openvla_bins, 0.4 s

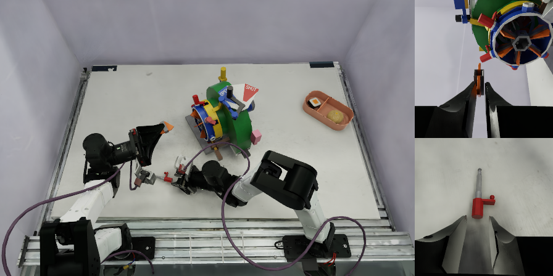R -112 143 1007, -92 -10 38, 27 -86 42, 30. L -137 -23 858, 95 -30 13, 3 49 87, 12. Camera 971, -2 -51 -86

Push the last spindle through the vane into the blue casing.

123 129 134 128 128 128 90 128 128 128 128 128 128 0
